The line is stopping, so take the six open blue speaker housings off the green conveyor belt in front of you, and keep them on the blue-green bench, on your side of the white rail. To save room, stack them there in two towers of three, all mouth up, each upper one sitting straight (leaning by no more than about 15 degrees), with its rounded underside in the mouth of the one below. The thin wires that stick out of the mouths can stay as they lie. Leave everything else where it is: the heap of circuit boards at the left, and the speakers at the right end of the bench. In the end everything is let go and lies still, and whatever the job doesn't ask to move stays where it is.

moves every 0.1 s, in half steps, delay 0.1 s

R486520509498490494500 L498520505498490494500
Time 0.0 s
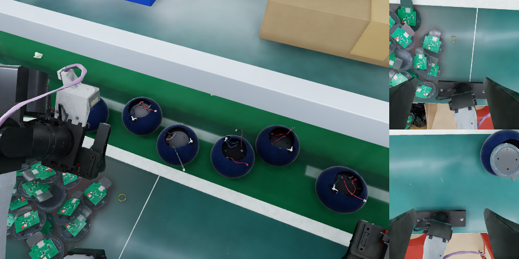C559 R574622257520587546593498464087 L442623307515587547594502467087

R473540519496478489500 L497542510496480489500
R460550530494470485493 L496558518496470482493
R460548534495470481493 L500558522496462478493
R474534527496480484500 L504540516497468480500
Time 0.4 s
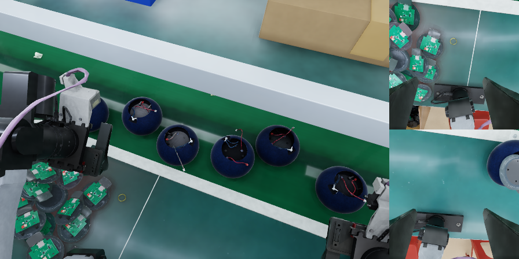C559 R567630263515587547598492483082 L441632310514587547597497477081

R479534534496480482495 L508536521495468476495
R478534545497478480500 L508538533497464475500
R479530540496480482500 L507536529496468478500
R482530543496480482500 L509538535493466477500
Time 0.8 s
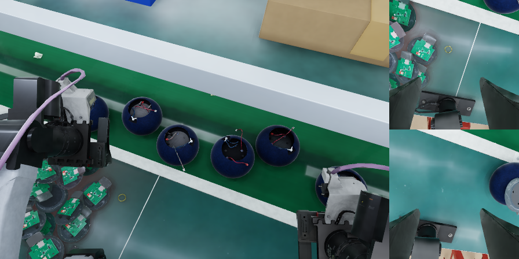C559 R561636270515587547599483499077 L442639315513587547599489493077

R483534556495476481500 L511540545493464475500
R482532549494478483500 L509536541493468475500
R482532554493474481492 L510538543491466476492
R480528561494470479492 L513534551493464475492
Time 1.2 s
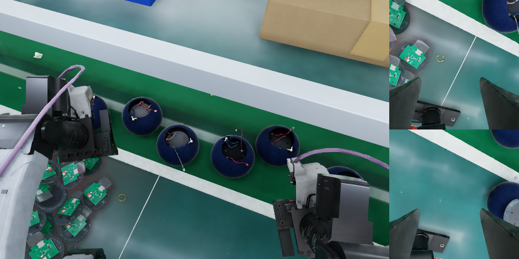C559 R557642280515587547596476512074 L443645322514587548598480508074

R483526556495472481495 L512532544493468477495
R483528558492470479495 L513532546491466476495
R482526565494468479495 L515530552493464475495
R484522559495470481500 L515526550493466477500
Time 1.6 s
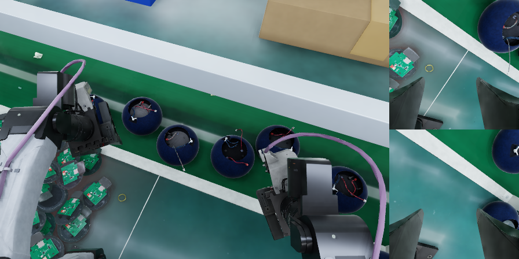C559 R552647290515587547591469529066 L444650331514587548593472524065

R483518562495468481500 L515524552491464476500
R480514572498466477500 L517524558493464475500
R479506570499468481500 L519518555494468479500
R479500574501466480492 L520510559496466478492
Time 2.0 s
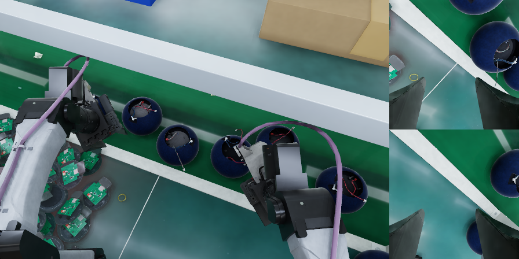C559 R548654299515589543582464545066 L446656339514588545584466541065

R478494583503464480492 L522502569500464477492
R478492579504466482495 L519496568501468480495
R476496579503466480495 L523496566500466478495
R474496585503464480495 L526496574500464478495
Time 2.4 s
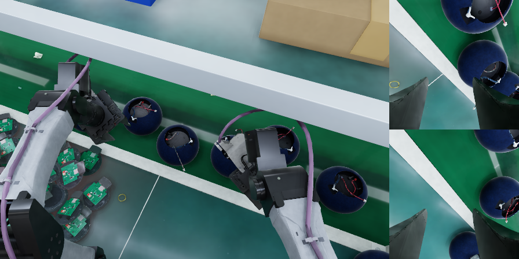C559 R544657309514589544570460559056 L448659348514589544573461556056

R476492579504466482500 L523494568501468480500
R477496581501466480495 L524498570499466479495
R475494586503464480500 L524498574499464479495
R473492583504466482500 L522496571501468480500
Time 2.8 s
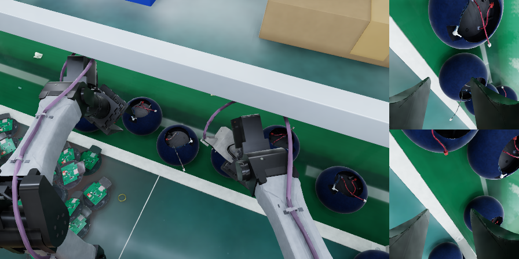C559 R540659321514588545556456570050 L451661358515588544559456567050

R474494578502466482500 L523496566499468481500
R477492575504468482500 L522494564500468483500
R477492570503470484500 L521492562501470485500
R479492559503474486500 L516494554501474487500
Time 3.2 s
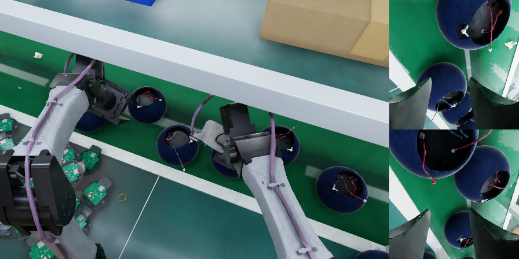C559 R536661331513588545541453579050 L454663367516588544545454576050

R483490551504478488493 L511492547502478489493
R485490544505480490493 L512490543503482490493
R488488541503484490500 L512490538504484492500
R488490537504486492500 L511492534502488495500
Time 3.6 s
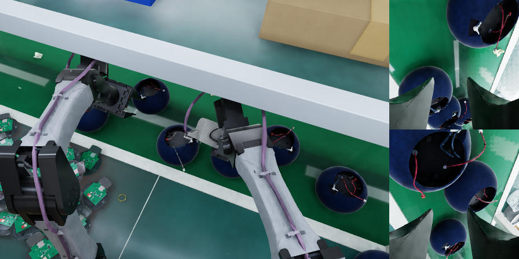C559 R534662337513588546531452582043 L455663371516588544536453581043

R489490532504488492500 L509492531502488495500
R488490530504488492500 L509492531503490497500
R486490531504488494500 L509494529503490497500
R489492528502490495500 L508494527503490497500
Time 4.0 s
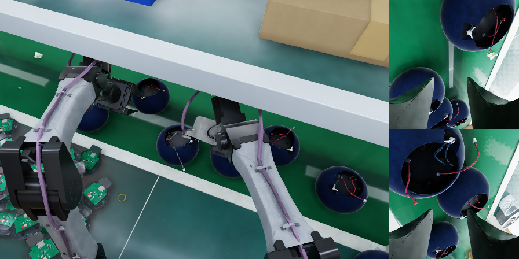C559 R533663340513587547526452584043 L456664374516588545531452582043

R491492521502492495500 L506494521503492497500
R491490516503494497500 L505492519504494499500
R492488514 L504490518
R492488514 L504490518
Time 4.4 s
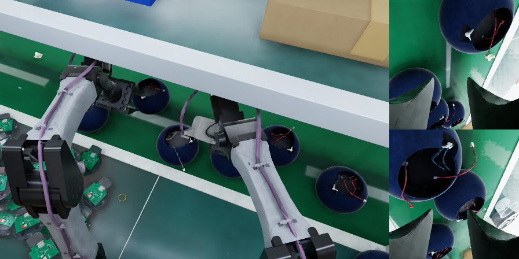C559 R532663341513588547523452584043 L456664375516588544528453583043

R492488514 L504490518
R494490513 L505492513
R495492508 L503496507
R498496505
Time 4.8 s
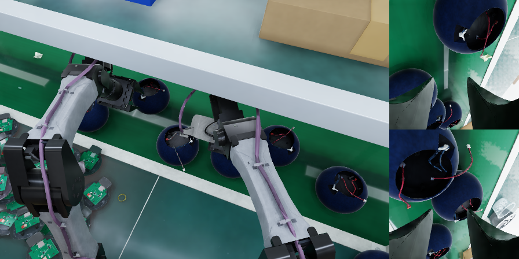C559 R532662342512587548522451584043 L457663377516587546528451583043

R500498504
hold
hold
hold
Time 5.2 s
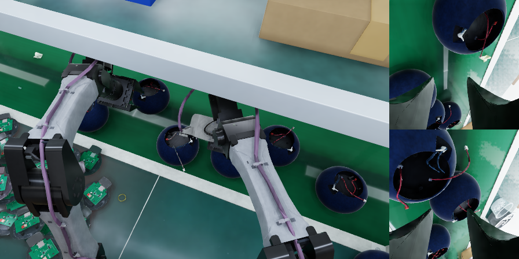C559 R531662342513587548522450584043 L457663377515587546528451583043

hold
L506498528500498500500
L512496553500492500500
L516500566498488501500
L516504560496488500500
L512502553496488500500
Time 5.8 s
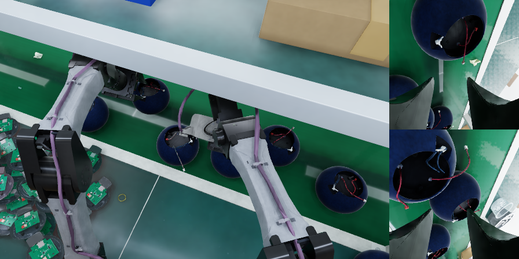C559 R531662342513587548522450584043 L460662388514587548525450583043

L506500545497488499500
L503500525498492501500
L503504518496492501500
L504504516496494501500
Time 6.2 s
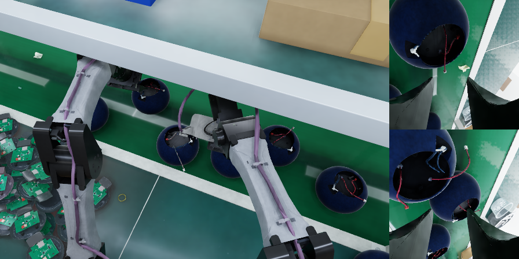C559 R531662342513587548522450584043 L461661395512586549521450584043

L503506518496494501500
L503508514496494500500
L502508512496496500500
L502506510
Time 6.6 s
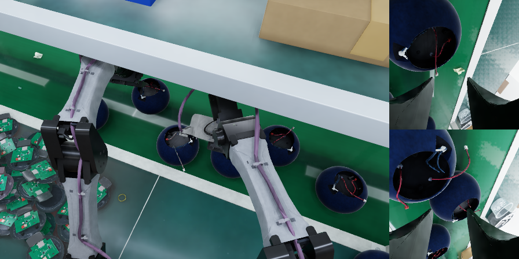C559 R531662342513587548522450584043 L462661399510586549519449584043

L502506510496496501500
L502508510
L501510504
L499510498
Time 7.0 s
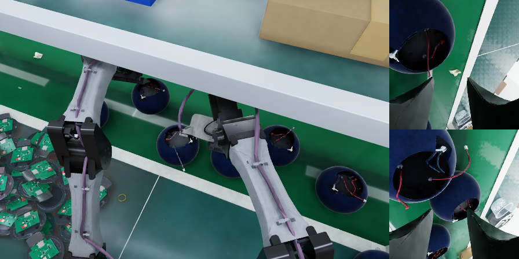C559 R531662342513587548522450584043 L462660402510586550518449584043

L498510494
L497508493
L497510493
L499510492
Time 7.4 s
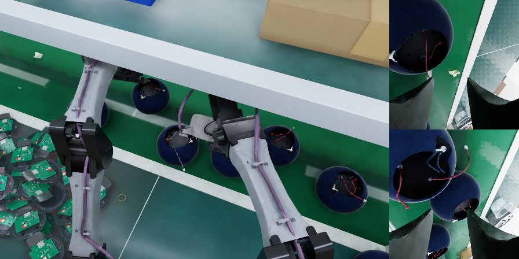C559 R531662342513587548522450584043 L462660402509586550518449584043

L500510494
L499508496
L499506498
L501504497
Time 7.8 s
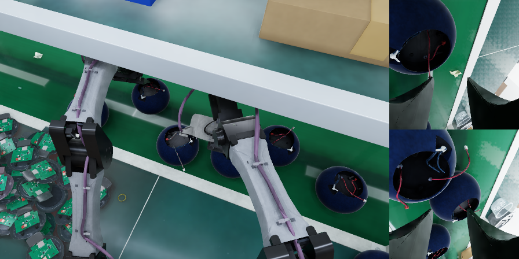C559 R531662342513587548522450584043 L462661401509587549518450585043

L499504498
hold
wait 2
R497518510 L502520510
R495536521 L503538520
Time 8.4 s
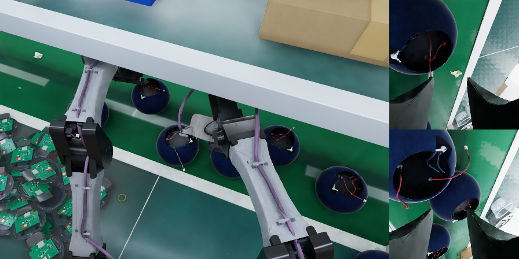C559 R531662343513587548522450584043 L462662401509587548518451585043

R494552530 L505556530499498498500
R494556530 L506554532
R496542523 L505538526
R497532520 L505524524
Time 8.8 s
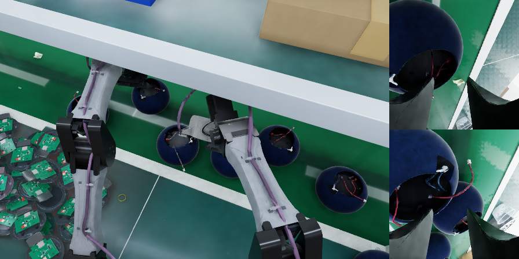C559 R530671347513587547521451585043 L462673405509589546517454587043

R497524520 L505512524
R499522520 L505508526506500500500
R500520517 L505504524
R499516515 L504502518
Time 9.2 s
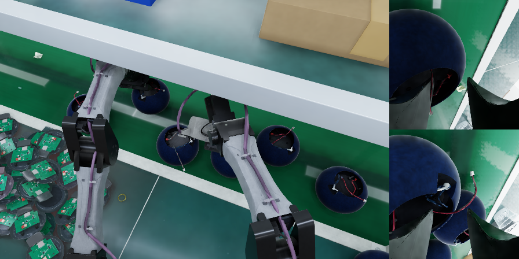C559 R530675349513587547521451585043 L463677408509588546517453587043

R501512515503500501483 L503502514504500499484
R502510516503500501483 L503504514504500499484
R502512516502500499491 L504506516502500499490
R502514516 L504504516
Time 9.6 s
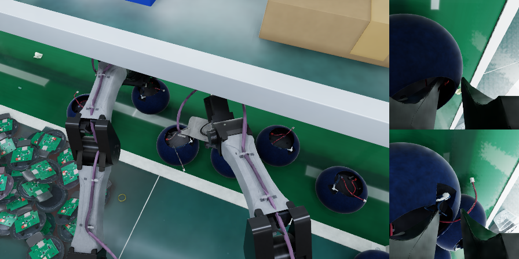C559 R529677351513587547521451585027 L463678409509588547517453586027

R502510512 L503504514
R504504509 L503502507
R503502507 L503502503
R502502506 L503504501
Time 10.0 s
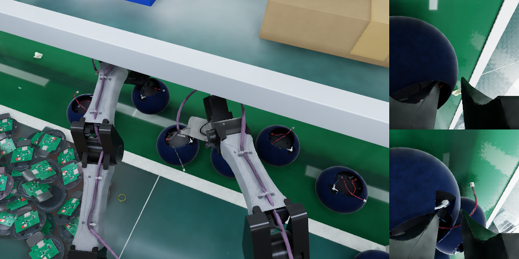C559 R529678352513587547521451584027 L463678411509588547517452586027

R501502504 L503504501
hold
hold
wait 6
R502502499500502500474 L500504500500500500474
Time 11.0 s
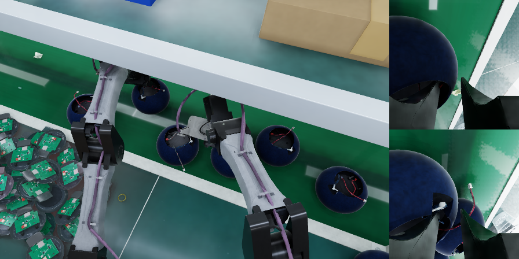C559 R529678352513587548521450584027 L464678411509587548517452586027

R502502499500502500474 L500502500500500500474
R502502495498502501489 L497500499500500500487
R500502496499500503489 L497502499500500500487
R500502496499500503489 L497502497500500500487
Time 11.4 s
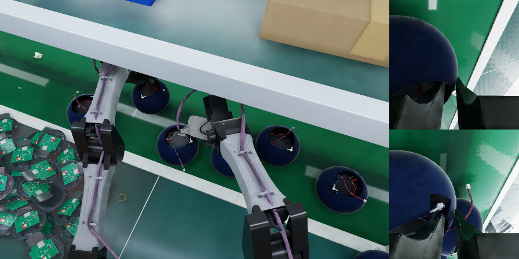C559 R529678353514586549520449584013 L464678411509587548517451586014

R500478496 L497476497502500499490
R500452496 L496450495506500498490
R500426500 L497424499512500498490
R497402516510502503490 L498400505520500497490
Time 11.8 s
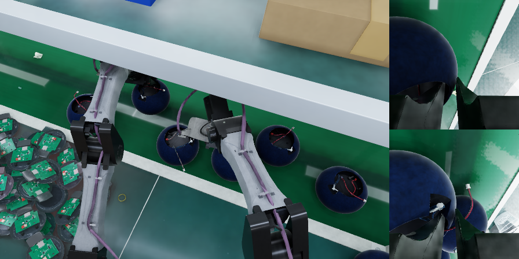C559 R530676350513589543520455587013 L464678410509588546517453586014

R499414520514502503490 L497404510522500496490
R499440520516502503490 L498410507520500497490
R501466508509502501490 L498412507520500497490
R500470506508502499490 L498414505518500497490
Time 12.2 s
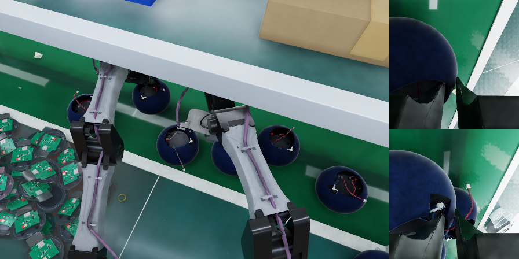C559 R529669351513588545521453586013 L464678411509587548517451586014

R501470508509502501490 L498410501518500496490
R501470508509500501490 L496410501518500496490
R501472508508500499490 L496412501518500496490
R500474506508500499490 L497418503516500498490
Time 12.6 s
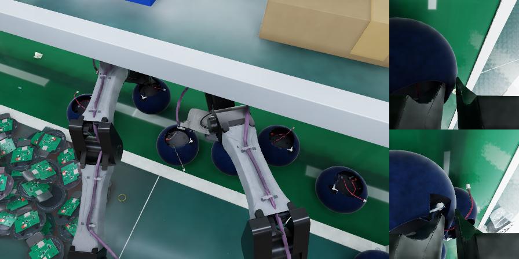C559 R529669352513588545521453586013 L464674411509586550517449585014

R502476506506500500490 L499440503512500498490
R501480504 L497468503506500498490
R503482501 L498490501
R502486499
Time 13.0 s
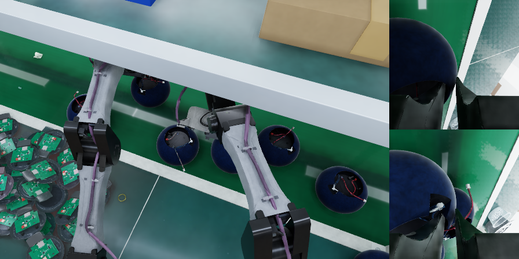C559 R529667353512587547521451585013 L464665411510583555516444581013

R501490497 L503514501
R501490497 L503516501
R501490497 L503516501
R501490497 L503516501
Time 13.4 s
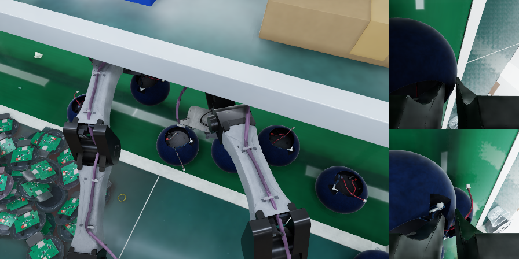C559 R529667353513587547521451585013 L464663411510582556516443581013

R501492497 L503524501
R499492498 L502532499494500500490
R499492498 L500530500
R501496497 L499520498
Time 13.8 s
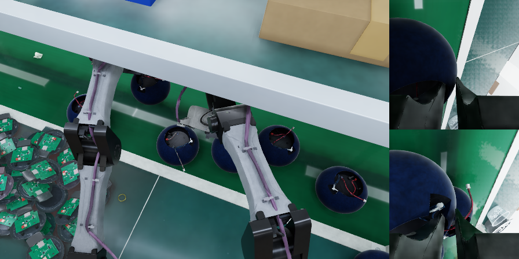C559 R529666353513587548521451584013 L464664411510582556516443581013

L499514498
L499512498
hold
R500504500 L500494500
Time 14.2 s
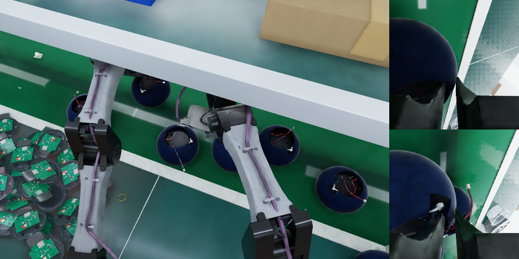C559 R529665352513587548521450584013 L464668411510584553516446582013

R500504500 L500484500
L501482502
L498482501
L500482500
L500484500
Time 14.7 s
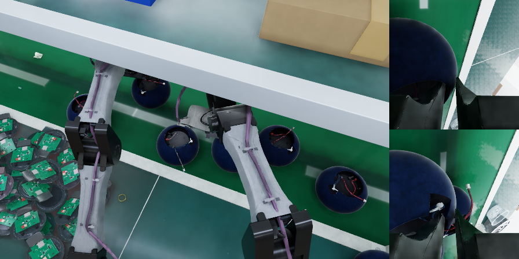C559 R529665352513587548521450584013 L464669411510584553516446582013

L499484498
L499482498
L500482500
L500482500
R500504483 L495476470503504501490
R503504467 L491470441503508501490
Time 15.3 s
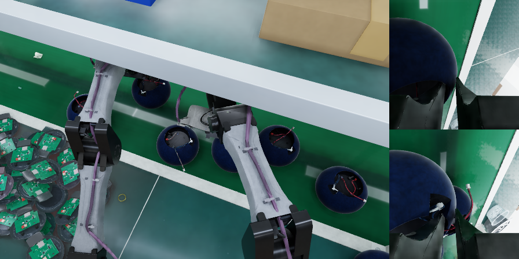C559 R529666352513587548521450584013 L464669411510584554516446582013

R501504463500498500490 L492468434501510502490
R501500457 L491470431499512503490
R498502449500496500490 L487490430497514503490
R498506439497494499490 L484510416491516504490
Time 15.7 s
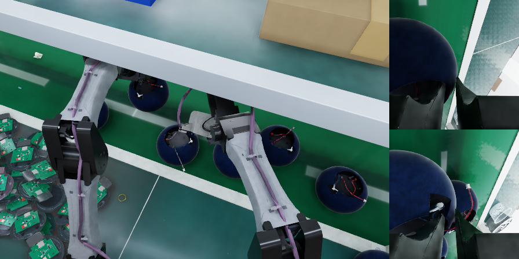C559 R531665345513587548521450584013 L464660398512583555519444581013

R496508455 L484514442493514503490
R498508456 L484506442497514503490
R494512451498494501490 L484504435497516503490
R494514438497494499490 L484502416495518504490
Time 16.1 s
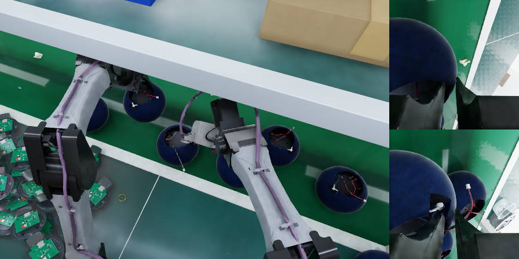C559 R533665338513587548521450584013 L462660387515584552524446581013

R491510454497494499490 L486502441497514503490
R489510455497492499490 L489504442497514503490
R492514450497492499490 L492512434495516504490
R494518438496492500490 L491516418491518504490
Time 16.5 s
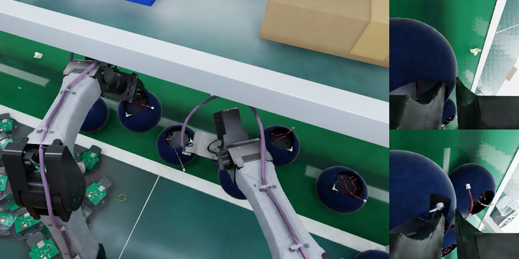C559 R534665330512587549519450584013 L461656375517584551529446579013

R491514454498492501490 L490514440494514502490
R492514456498492501490 L494516438494514502490
R492518450498492501490 L498524428491516504490
R494520438496492500490 L501528416491518504490
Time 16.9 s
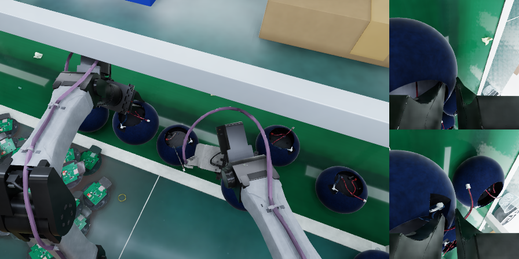C559 R535664322512586550518449584013 L460655363519585550534447578013

R491518454496492500490 L500524438493514503490
R493518458496492501490 L508528437493514503490
R494524451496492500490 L515538432491516504490
R496526439494492500490 L521544419489518504490
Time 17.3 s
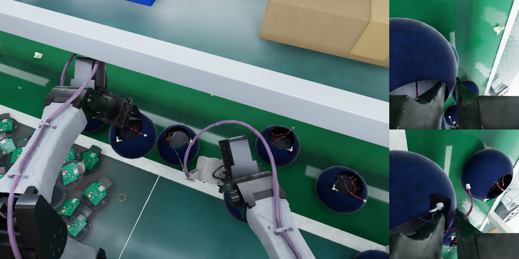C559 R536664314511586550516449584013 L460655352521585548538448576013

R491522454494492502490 L521536441491516504490
R490522457496492501490 L527536441493516503490
R490528450494492500490 L530542433491518504490
R492532439494490500490 L534548421489518504490
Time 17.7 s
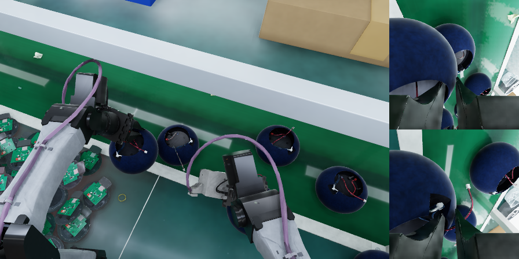C559 R537665306510586550515449584013 L463657340523586546543448574013

R491528454494492500490 L526540443491516505490
R493528453494492500490 L524540444491514505490
R492530450494492500490 L525544437489514506490
R494534438492492501490 L529548425488516509490
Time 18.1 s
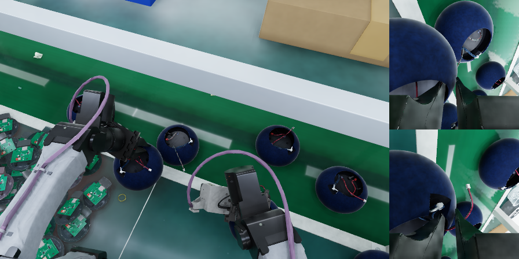C559 R538665298509585551513448585013 L468659329526586544549449571013

R491530454492492501490 L520542445490510508490
R492532452492492501490 L518544446488508509490
R492536445491492499490 L519550437486508509490
R495536436489492500490 L525552424486508509490
